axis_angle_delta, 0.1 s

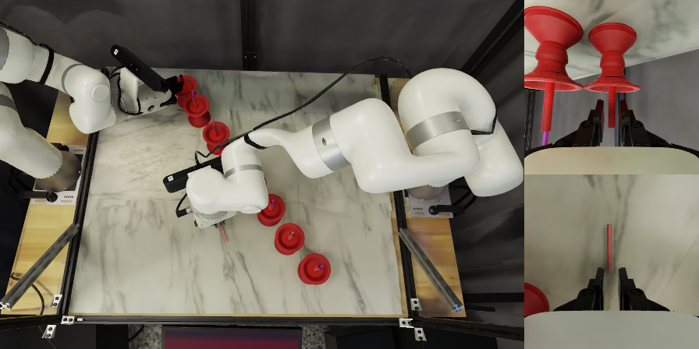R -141 63 40, 0 1 -100, -41 91 1, 14. L 242 200 108, 67 -58 -47, 65 76 -1, 18. Camera -341 -27 947, 35 -3 -94, 1 -100 3

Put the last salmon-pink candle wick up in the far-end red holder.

right position: -0.4 -0.3 -1.3; rotation: -0.96 -0.04 0.27 0.1; gripper: 1.4
left position: 0.8 -0.6 -0.5; rotation: 0.46 -0.82 0.33 0.1; gripper: 1.9
